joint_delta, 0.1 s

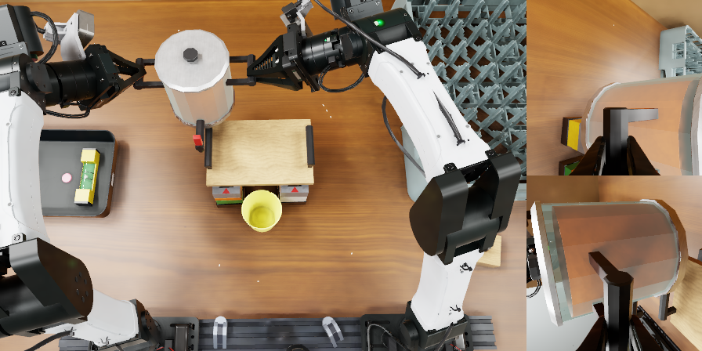R joints 17 119 111 -52 -60 36, 409 36 264, -4 91 -42, -6 -42 -91, 15. L joints 16 98 92 -57 45 -13, 413 232 263, 48 -61 -62, 6 -69 72, 14. Camera 33 24 898, 30 0 -95, -1 -100 -1

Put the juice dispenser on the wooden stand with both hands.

R457381360503477439485 L442379403542471452486
